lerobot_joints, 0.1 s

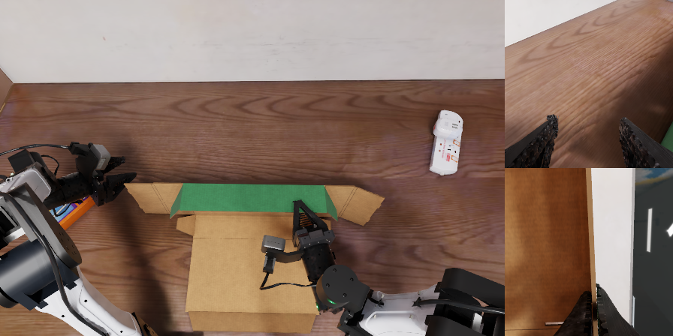R joints 61 86 9 77 45 -89, 264 -49 172, 97 23 0, 0 0 100, 3. L joints 35 113 71 -39 68 78, 388 343 116, 60 -70 -39, -76 -65 1, 48. Camera -13 41 818, 50 1 -87, 0 -100 -1
{"right_j1.pos": 60.6, "right_j2.pos": 85.6, "right_j3.pos": 8.7, "right_j4.pos": 77.3, "right_j5.pos": 45.4, "right_j6.pos": -89.4, "right_grip.pos": 3, "left_j1.pos": 35.1, "left_j2.pos": 113.0, "left_j3.pos": 70.5, "left_j4.pos": -38.5, "left_j5.pos": 68.2, "left_j6.pos": 78.2, "left_grip.pos": 51}

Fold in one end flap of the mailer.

{"right_j1.pos": 60.5, "right_j2.pos": 85.6, "right_j3.pos": 8.8, "right_j4.pos": 77.1, "right_j5.pos": 45.3, "right_j6.pos": -89.4, "right_grip.pos": 0, "left_j1.pos": 35.0, "left_j2.pos": 113.5, "left_j3.pos": 70.8, "left_j4.pos": -39.1, "left_j5.pos": 68.7, "left_j6.pos": 78.2, "left_grip.pos": 52}
